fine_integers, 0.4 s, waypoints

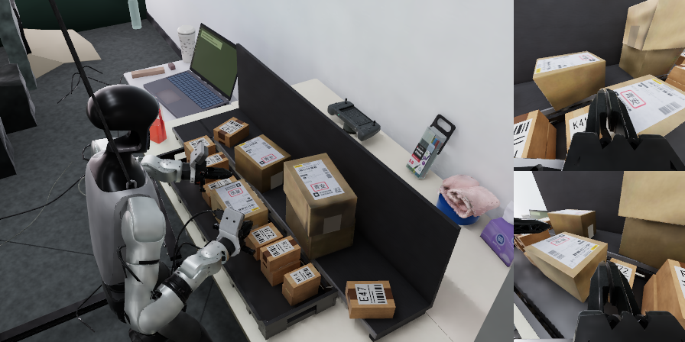R 262 -90 101, 84 51 -16, 52 -86 -2, 0. L 289 94 120, 90 -40 -16, -40 -91 -1, 0. Camera -117 -874 994, 35 69 -64, 89 -46 -1
26210,-8978,10149,-20713,-5606,-17623,0,28932,9353,12041,21593,-4654,18481,0

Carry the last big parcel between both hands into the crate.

31617,-22853,19403,-21382,-3023,-19984,0,35810,-1206,20264,19379,-6308,17962,0
